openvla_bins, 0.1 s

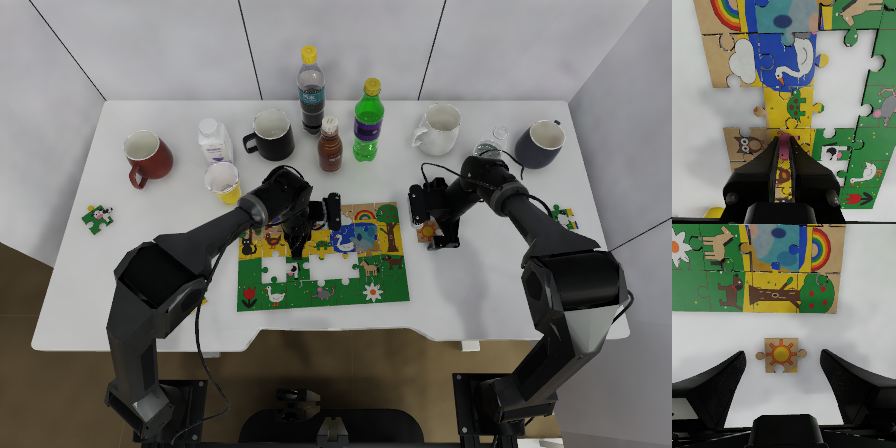R 200 2 889, -22 39 89, -9 -92 38, 95. L -76 29 892, 1 40 92, 4 92 -40, 11. Camera 850, 0 -40 -92

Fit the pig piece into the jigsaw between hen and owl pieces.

128 128 128 128 128 128 244 128 128 128 128 128 128 28
